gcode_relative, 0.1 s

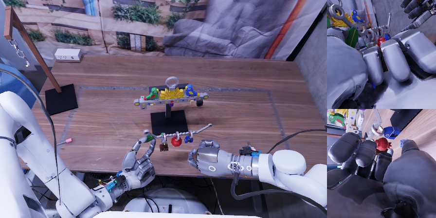R 349 -95 189, 80 22 -56, 16 -98 -15, 22, tips -48 -148 238, -45 -176 237, -19 -135 143, 4 -133 146, 21 -137 140. L 364 81 222, 58 -46 67, 15 -75 -65, 22, tips -78 151 215, -80 184 217, -35 141 113, -14 141 110, 7 145 107. Camera 30 10 881, 58 4 -81, 6 -100 0

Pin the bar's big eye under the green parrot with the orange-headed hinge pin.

T1 G91 G1 X-1.7 Y-1.9 Z-11.4 A-0.7 B1.3 C-0.1 S27.6
T2 G91 G1 X0.0 Y0.0 Z0.0 A0.0 B0.0 C0.0 S0.0
